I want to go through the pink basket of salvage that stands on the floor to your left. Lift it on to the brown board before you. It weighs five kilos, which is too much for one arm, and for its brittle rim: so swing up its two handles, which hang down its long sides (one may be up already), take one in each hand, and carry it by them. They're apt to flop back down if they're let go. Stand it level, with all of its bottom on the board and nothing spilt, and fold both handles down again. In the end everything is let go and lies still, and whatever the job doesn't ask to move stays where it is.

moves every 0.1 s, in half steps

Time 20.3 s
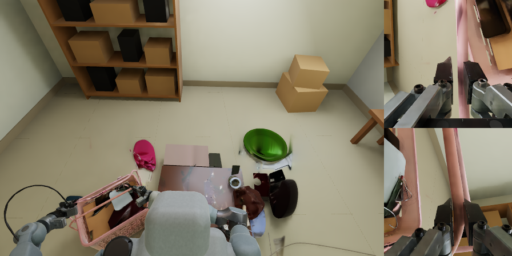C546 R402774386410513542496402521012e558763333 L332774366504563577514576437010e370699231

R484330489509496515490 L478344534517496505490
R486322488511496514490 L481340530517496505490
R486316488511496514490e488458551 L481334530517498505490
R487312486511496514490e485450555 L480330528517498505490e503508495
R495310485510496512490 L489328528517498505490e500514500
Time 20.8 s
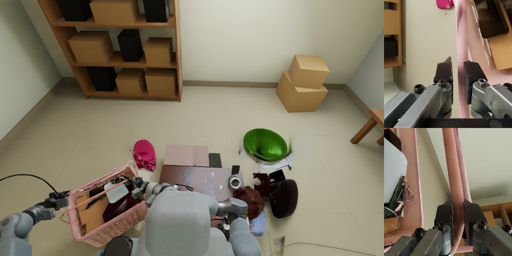C546 R401747387410514542496403522012e558755342 L332746367504564577513576436010e371696229

R505308485511498514490 L500326533519498503490
R547334488513502514490 L536354546519502503490
R584368492513506514490 L573386556517506505490
R607404496512508512490 L601430558513510504490e490516512
R611420499512510512490 L607446557513512502490e489520516
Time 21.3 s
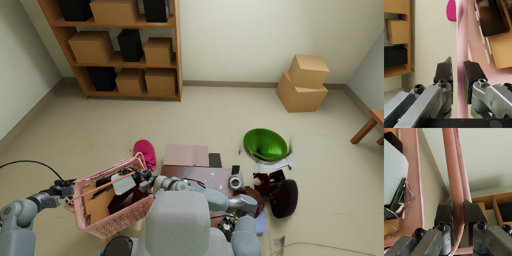C546 R416730389413513547497402521012e568750344 L346730374507562578510577437010e370696230

R611430495510510512490 L608446559514512502490
R608434493510508512490 L606448559514512502490
R608432493512508512490 L606446561516512501490
R606428494514510512490e578500434 L606444563516510501490
R606428494514510512490e575498428 L606444563516510501490
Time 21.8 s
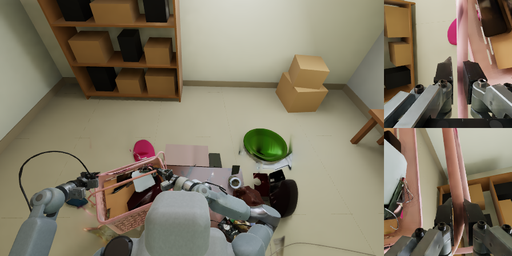C546 R448730392419513557500403522012e593748328 L376730385517562576503577437010e364697239

R606430494514508510490 L608446560516512501490e468514552
R603432494514508510490 L608448559514512500490e468514560
R601434495514510510490 L606450559514510500490
R599438495514510510490 L604452559514510500490
R597438495514508510490 L606452559516510501490
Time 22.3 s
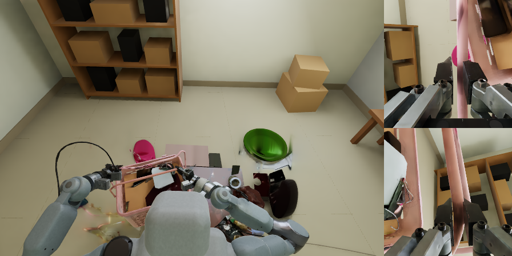C546 R477729394426513566503403523012e613739308 L405729395525562574496577437010e356698255

R595440496516508507490 L604456559516510501490
R593442496516508507490e554438414 L603458557514510500490
R589444497515508505490e548430417 L599458558514510500490
R587448497513508506490 L599460558514510500490
R581450496513508506490 L593460557514508500490
